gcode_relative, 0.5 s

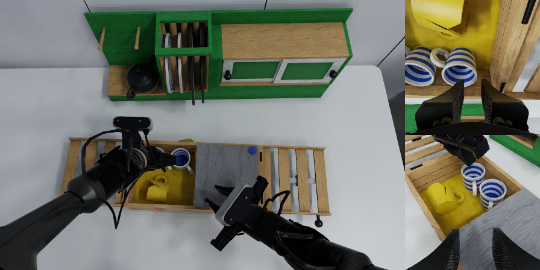R 243 -32 131, 54 64 -55, 76 -65 0, 28. L 359 125 78, 39 -4 -92, 8 100 -1, 21. Camera 137 -3 799, 35 -1 -94, -5 -100 0

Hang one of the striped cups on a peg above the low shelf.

T2 G91 G1 X0.0 Y0.3 Z-0.3 A0.0 B0.0 C0.0 S20.5
